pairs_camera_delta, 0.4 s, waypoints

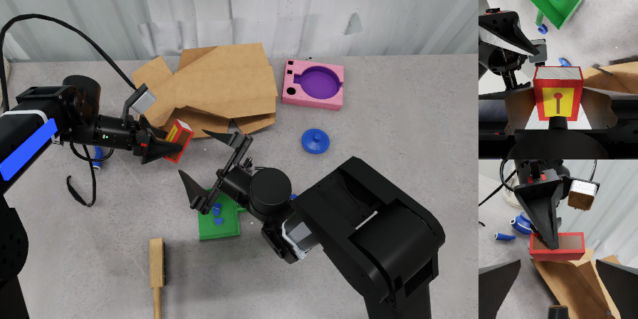R -85 -12 640, -78 -54 33, 52 -84 -17, 91. L -129 -31 656, 89 14 44, -36 -39 85, 52. Camera 740, 1 -39 -92

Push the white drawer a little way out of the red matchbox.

R: position x=+1 y=+2 z=-2 rotation rx=+1.1 ry=-0.1 rz=-1.0 grip=+1 | L: rotation rx=+0.0 ry=+0.1 rz=+0.0 grip=-7
